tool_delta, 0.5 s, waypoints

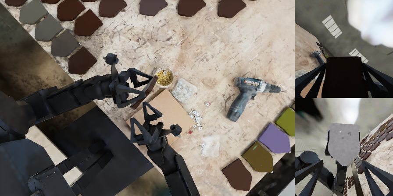R -23 614 13, -41 -39 82, 34 77 53, 98. L -4 559 89, 95 -30 -3, -26 -75 -60, 92. Camera 819, 0 100 10, 100 0 0

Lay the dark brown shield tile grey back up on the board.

R503497513502499499502 L500510515495505494484
